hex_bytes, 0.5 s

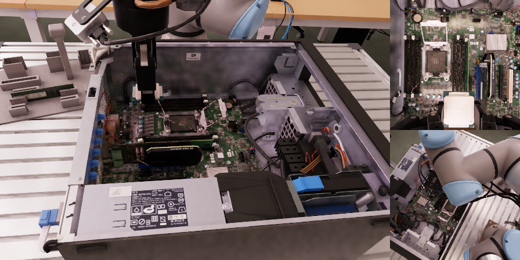R -60 308 394, 1 100 0, 13 0 -99, 45. Camera 474, 5 72 70, 100 -7 0

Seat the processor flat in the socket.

ACE5C6BCB7FD7FF81DA73
